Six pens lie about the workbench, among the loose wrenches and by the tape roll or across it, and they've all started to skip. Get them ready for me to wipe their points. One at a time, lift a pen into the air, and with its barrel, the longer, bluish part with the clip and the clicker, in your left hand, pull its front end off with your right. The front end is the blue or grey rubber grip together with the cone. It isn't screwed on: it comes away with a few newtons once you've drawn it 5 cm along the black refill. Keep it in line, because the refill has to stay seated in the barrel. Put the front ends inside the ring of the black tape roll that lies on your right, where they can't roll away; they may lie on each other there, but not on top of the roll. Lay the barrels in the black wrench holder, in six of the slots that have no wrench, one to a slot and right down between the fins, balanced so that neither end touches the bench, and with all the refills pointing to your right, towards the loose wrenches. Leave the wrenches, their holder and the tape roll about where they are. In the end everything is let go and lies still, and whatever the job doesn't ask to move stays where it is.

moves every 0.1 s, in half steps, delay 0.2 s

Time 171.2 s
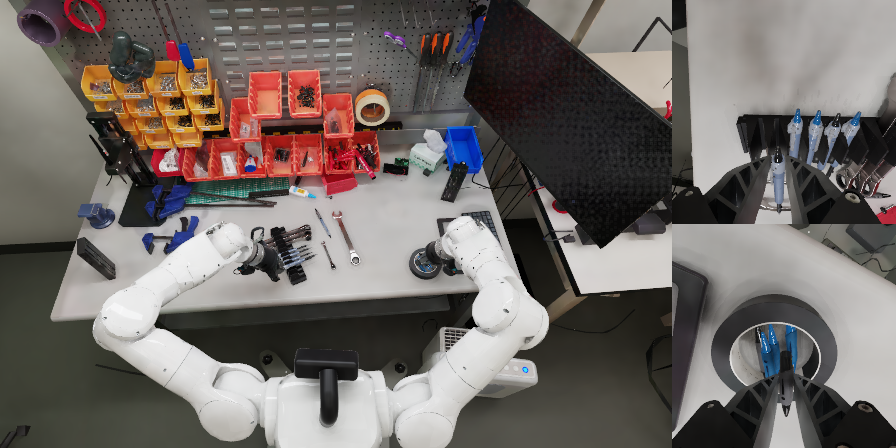C558 R575793400484596524413498451011e584681313 L458789391542589519460500591010e391691314

R510506497500494496490 L494504498
R512506495 L492506498
R508504496 L494506498
R504502498 L496502498
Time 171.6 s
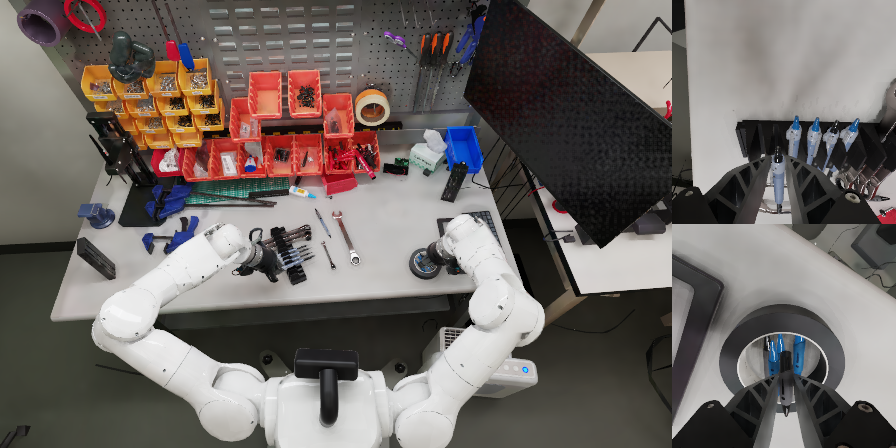C558 R577794399486597522416500446011e583682314 L457790391542589519460500592010e391691314

hold
hold
hold
hold
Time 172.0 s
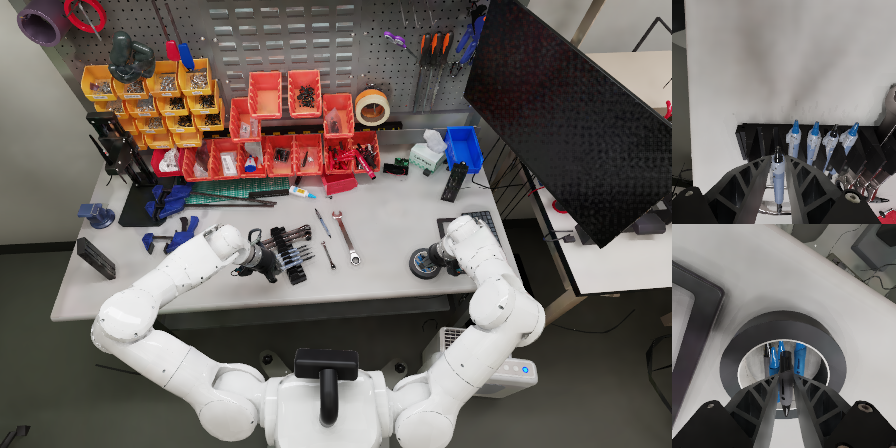C558 R577795399486597521416499446011e583682314 L457790391542589519460500591010e390692314

hold
R500504502 L502508498
R500512502 L502516494502502498490
R494522498 L502528494
R488528493 L500534494
R483524491 L500526496
R485516491 L500518498
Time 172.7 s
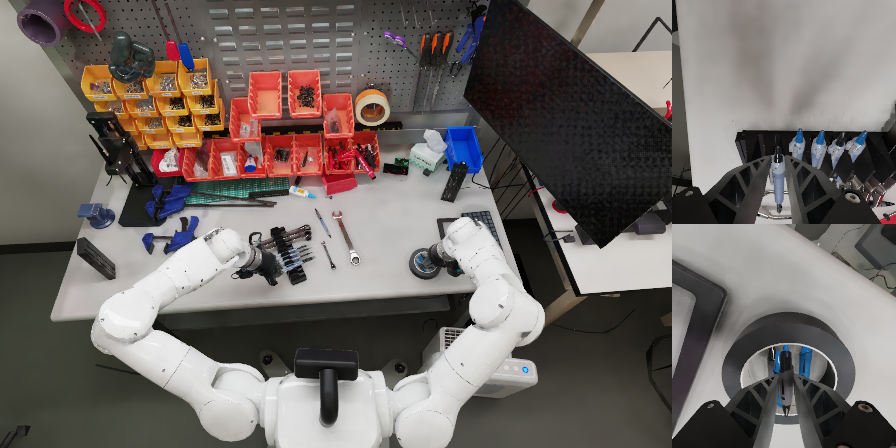C558 R577798399486597522415500447011e583683315 L457795390543588519461499592010e390693314

R490508495500498500514 L500510498498498500514
R494504498500498500506 L500504496498500500505
R496486500 L500490498
R496468500 L500480502
